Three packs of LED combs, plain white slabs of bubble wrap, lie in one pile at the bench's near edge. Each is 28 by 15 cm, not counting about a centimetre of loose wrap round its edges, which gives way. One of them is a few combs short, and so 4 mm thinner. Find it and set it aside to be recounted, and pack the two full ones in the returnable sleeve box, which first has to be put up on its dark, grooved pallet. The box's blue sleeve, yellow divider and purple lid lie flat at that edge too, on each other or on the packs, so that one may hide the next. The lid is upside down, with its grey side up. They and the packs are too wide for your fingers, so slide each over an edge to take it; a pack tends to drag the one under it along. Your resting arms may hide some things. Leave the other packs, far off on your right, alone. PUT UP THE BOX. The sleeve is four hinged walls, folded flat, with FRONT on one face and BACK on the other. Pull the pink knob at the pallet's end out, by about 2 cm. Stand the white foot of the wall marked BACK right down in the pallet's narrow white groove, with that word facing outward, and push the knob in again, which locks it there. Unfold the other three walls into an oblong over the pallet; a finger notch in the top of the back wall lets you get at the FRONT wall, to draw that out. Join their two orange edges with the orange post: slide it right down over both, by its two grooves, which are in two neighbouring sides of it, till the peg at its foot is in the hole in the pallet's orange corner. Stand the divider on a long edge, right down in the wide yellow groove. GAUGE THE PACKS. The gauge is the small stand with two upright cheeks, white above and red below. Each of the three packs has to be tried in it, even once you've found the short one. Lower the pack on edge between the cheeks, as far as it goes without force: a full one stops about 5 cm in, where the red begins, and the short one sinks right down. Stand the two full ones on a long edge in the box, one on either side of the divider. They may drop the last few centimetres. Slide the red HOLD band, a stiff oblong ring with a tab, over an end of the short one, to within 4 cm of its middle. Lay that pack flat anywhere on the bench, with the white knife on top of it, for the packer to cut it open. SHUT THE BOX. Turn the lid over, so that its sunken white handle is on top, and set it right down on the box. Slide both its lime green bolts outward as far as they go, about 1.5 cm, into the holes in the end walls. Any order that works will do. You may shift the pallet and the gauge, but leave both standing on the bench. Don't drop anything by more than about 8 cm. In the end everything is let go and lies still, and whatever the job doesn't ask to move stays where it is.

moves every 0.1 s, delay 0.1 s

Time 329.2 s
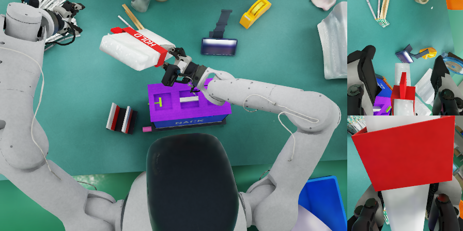C581 R485731347414501552541441570043e592681282 L418716373528579555541438567060e409655259

R528503505501502499490 L486496502500499500510
R532504503501501498490 L484494501499500500510
R540507505501502497490 L480492502500500500506
R529504504 L486495502
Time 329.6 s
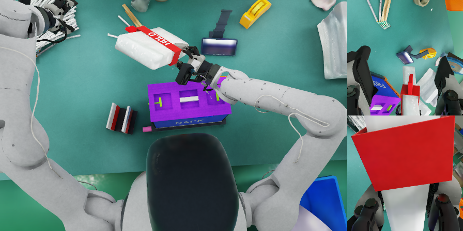C581 R497733349415503553540439568043e598680278 L412713373529579555541438567069e409656260

R528505503500502498490 L493500501
R533505502501502498490 L498501500
R540506504502503497490
R528505503501503498490
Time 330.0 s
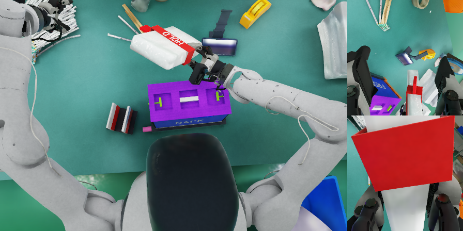C581 R509735350416504554539436566043e604680274 L411713374528578555540438567069e408657260

R528505502501503498490
R533506501502503497490
R540509503502504496490
R528505502501503497490
